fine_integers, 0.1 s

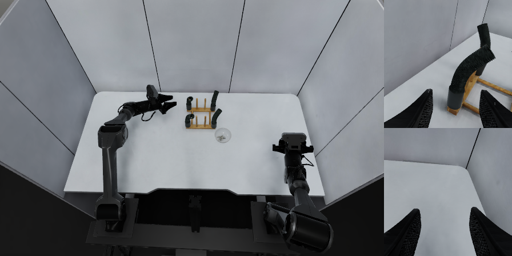R 296 -388 218, 92 -19 -34, -13 -97 19, 46. L 564 122 114, 42 -89 -19, -88 -45 15, 46. Camera -196 -11 1059, 53 3 -85, 2 -100 -2
29630,-38763,21791,24024,14,16477,4586,56425,12204,11440,17434,-9251,12974,4593

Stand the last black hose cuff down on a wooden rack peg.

29633,-38765,21806,24015,9,16490,4570,55832,12531,11991,17683,-9157,12792,4562
